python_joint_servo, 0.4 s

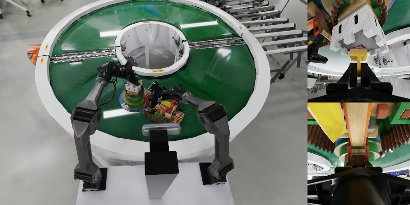R joints 25 118 -80 55 28 -74, 426 7 82, 37 60 -71, -85 53 0, 0. L joints -15 119 -110 -31 55 52, 496 82 195, 42 -53 -74, 81 58 5, 5. Camera -181 28 920, 57 -4 -82, -5 -100 1
right.servo_j([0.440, 2.066, -1.402, 0.969, 0.494, -1.287])
right.gripper.move(0.000)
left.servo_j([-0.254, 2.078, -1.921, -0.541, 0.962, 0.907])
left.gripper.move(0.005)

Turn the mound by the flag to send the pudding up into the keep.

right.servo_j([0.459, 2.111, -1.454, 0.941, 0.478, -1.251])
left.servo_j([-0.242, 2.076, -1.914, -0.620, 0.967, 0.945])
left.gripper.move(0.000)
